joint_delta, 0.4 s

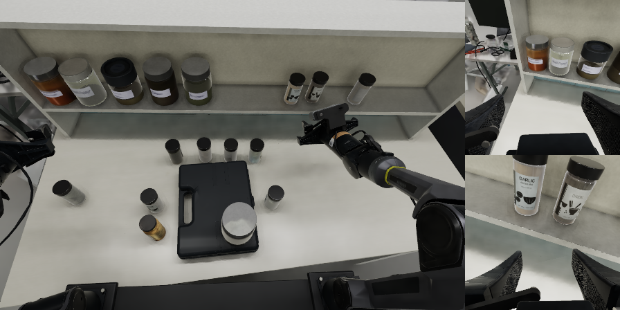R joints -10 95 -43 -32 -20 10, 441 -305 162, 87 9 -48, 22 -95 22, 60. L joints 15 52 -40 -4 17 4, 298 375 309, 88 22 -41, 25 -97 1, 97. Camera 14 -21 694, 51 -5 -86, -5 -100 3

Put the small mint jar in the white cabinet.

R434579518191285645501 L500500500500500500499
